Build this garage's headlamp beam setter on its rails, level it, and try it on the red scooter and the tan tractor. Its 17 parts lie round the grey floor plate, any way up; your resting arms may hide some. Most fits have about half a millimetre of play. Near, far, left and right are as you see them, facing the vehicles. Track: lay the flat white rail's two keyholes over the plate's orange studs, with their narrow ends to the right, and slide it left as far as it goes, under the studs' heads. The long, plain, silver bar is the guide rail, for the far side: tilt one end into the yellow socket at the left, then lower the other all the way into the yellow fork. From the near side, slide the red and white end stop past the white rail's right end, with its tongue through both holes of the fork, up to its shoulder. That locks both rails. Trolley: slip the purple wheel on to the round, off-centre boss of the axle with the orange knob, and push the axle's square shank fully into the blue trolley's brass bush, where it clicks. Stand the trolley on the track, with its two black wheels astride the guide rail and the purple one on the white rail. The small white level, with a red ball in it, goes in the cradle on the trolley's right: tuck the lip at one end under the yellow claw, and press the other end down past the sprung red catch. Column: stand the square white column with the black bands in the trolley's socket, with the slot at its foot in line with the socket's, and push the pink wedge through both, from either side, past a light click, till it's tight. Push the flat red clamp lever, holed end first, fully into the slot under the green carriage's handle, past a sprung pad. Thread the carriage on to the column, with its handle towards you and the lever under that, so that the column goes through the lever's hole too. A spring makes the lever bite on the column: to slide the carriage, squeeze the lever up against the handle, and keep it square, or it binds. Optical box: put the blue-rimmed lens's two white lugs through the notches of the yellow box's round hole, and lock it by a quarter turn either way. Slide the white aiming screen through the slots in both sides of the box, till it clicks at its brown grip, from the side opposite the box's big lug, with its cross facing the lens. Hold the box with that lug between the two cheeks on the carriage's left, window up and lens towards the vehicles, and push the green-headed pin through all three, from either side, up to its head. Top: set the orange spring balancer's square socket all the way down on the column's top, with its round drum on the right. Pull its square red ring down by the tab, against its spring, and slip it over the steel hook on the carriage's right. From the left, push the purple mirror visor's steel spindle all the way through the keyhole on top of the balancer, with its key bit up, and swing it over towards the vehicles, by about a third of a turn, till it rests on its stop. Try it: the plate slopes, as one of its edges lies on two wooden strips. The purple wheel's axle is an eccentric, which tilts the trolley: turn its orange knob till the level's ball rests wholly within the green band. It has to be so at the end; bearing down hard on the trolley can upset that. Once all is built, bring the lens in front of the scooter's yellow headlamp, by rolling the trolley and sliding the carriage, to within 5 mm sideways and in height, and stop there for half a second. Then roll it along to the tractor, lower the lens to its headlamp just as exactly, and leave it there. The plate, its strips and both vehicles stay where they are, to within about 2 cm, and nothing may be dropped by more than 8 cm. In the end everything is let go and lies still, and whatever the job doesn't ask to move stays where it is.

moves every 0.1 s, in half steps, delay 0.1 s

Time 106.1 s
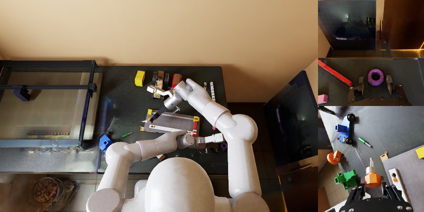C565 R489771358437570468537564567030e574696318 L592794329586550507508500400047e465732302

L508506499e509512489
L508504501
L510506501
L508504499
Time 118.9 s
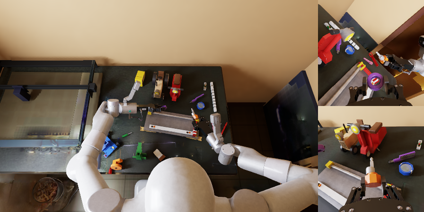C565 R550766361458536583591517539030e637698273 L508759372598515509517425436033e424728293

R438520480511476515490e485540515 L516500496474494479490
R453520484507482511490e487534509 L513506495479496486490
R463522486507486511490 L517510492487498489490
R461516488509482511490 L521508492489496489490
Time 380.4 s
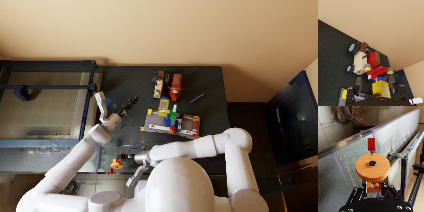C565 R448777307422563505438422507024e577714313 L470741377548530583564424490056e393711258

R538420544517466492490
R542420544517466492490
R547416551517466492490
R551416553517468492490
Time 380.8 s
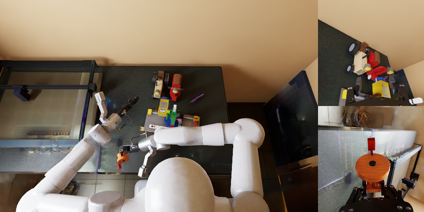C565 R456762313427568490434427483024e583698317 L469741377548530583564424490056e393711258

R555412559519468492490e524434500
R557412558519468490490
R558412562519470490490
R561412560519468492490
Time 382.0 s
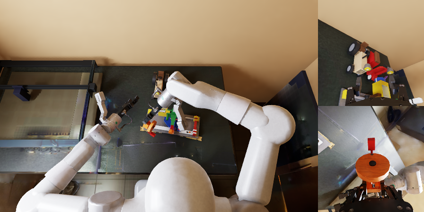C565 R488721340450583476454451426024e585657311 L469741377548530583564424490056e393711258

R623418576526466478490e465404446
R601434556520476482490e468424455
R597448553520476482490e476440462
R583464556524480484490e486464475
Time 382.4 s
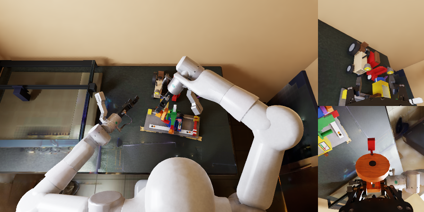C565 R503712350460589480465464414024e580644305 L469741377548530582564424490056e393711258

R558480548521484490490
R548506543521484494490
R550528545525484494490
R543530534518488496490
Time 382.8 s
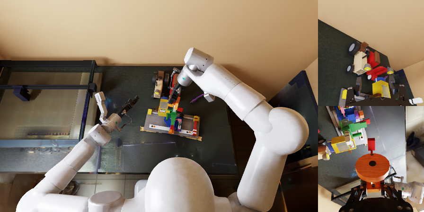C565 R515710360468594490475482405024e580640302 L469741377548530582564424490056e393711258

R526540521512492497490
R515550515512494497490
R509552507510494497490
R508540505508496499490e527524511
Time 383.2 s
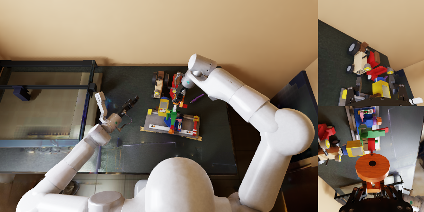C565 R519718365471596499481494402024e585642302 L469741377548530582564424490056e393711258

R506528505506496499490e523522510
R502524500
R500522500502500500490
R500520500
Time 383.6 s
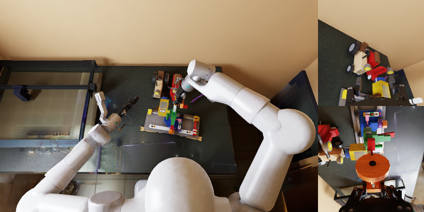C565 R520723366472596503483498401024e588645304 L469741377548530582564424490056e393711258

R500518500502500500490
R500518500
R498518500502498500490
R498516500
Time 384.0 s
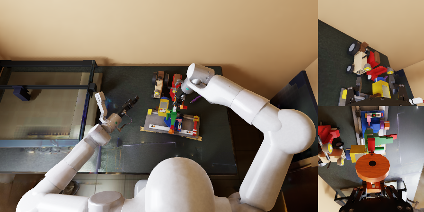C565 R520726366472596505484500401024e589646304 L469741377548530582564424490056e393711258

R500510500
R502506500
hold
hold
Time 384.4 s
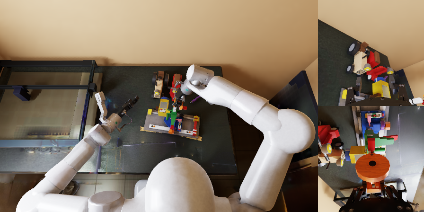C565 R520728366472596505484500401024e589647305 L469741377548530582564424490056e393711258

hold
R498502502
R494502501500498498490
R496508502
R498514502
R500518502
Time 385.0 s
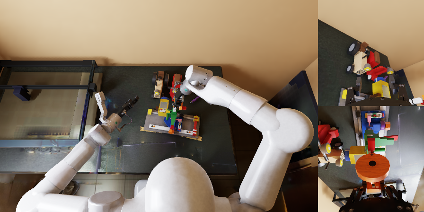C565 R519729366473596505485500401024e589647305 L469741377548530582564424490056e393711258

R500518500
R500514498
R500512498
R500514500
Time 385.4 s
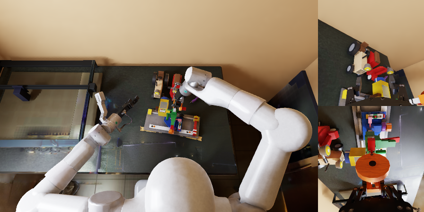C565 R519732366473596505485501401024e589648306 L469741377548530582564424490056e393711258

R502512500
R502508498
Re508508503
hold
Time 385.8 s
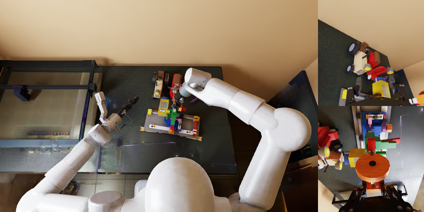C565 R519733366473596505485501401024e589649306 L469741377548530582564424490056e393711258

hold
hold
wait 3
R500506500
R500512500
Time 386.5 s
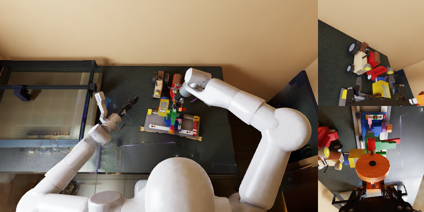C565 R519734366473596505485501401024e590650307 L469741377548530582564424490056e393711258

R500516502
R500512500
R500506500
hold
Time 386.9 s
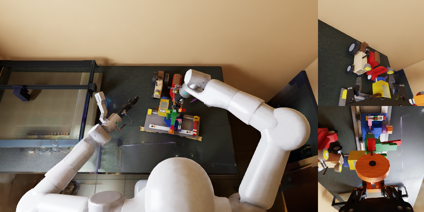C565 R520736366473596505485500401024e590651307 L469741377548530582564424490056e393711258

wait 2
R502502500498500502490
R502504500
R502504502
hold
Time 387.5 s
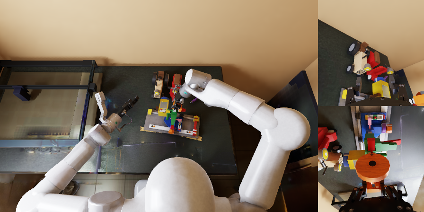C565 R519736366472596504485500401024e590651307 L469741377548530582564424490056e393711258

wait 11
R502502500
R502500500
R502500500500500500514
R502500500500500500510
R502500500500500498508
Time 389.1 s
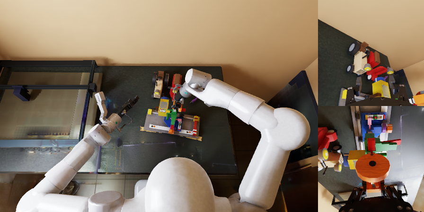C565 R520736366472596504485499401029e590651307 L469741377548530582564424490056e393711258

hold
hold
R500496502
R500496502
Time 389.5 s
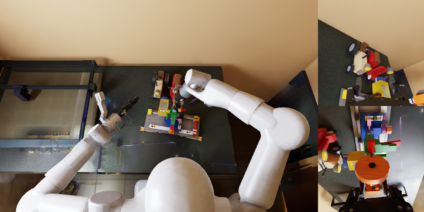C565 R520736366472596503485499401033e590651307 L469741377548530582564424490056e393711258

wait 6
R510466499
R518432496
R542424498516500502495
R563436496530500501495
R568478486514500501500
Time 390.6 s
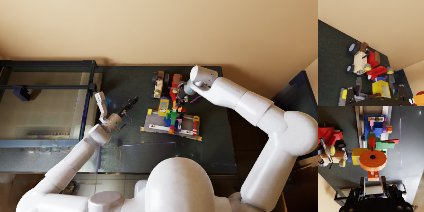C565 R525726365473596510486506401031e594646302 L469741377548530582564424490056e393711258

R564514484496500500500
R557536487490502497500
R529548493488502497500
R506554497486500499500e498534526
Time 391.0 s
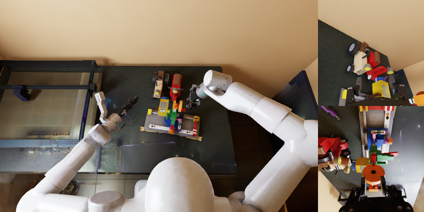C565 R537727363474596510485506401029e603646297 L469741377548530582564424490056e393711258

R498554498488500499500e493536529
R494546497490502501500
R496530498494500499500
R494522499
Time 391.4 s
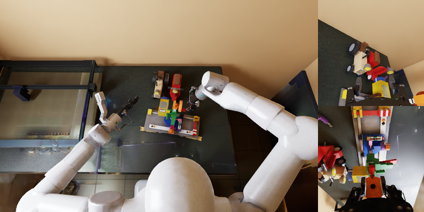C565 R537736363475597504485500401029e602651301 L469741377548530582564424490056e393711258

R492520501
R492522501
R492518499
R492516499e501520510
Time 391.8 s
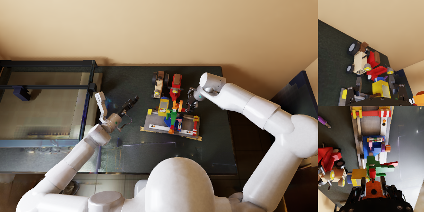C565 R536740363476597503485499401029e601653303 L469741377548530582564424490056e393711258

R492516501e501520510
R492518501
R496512500
R496504498
